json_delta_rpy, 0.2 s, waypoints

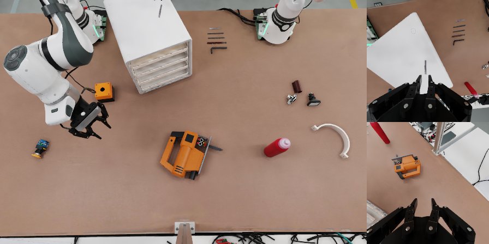R 630 -281 257, 23 30 -93, 79 -61 0, 45. L 103 -84 363, 34 2 -94, 11 99 6, 23. Camera 868 15 1010, -34 -1 -94, 1 100 -1

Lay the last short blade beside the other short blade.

{"right": {"grip": 0.50}, "left": {"position": {"x": -2.2, "y": -0.8, "z": -17.0}, "rotation": {"roll": -0.6, "pitch": 0.1, "yaw": -0.6}, "grip": 0.26}}
